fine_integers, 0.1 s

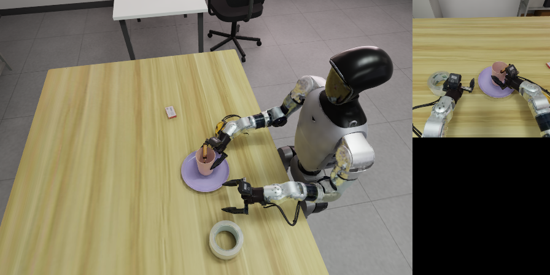R 394 -47 78, 75 59 -31, -61 79 2, 69. L 351 115 99, 93 -22 -29, 23 97 0, 84. Camera 469 428 904, -10 -58 -81, -99 16 0
39433,-4669,7758,-6071,18095,4651,6940,35075,11475,9947,2120,18530,-1575,8420

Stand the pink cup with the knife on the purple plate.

39508,-4280,7341,-6126,17919,4761,2844,35075,11494,9939,2119,18529,-1565,8420
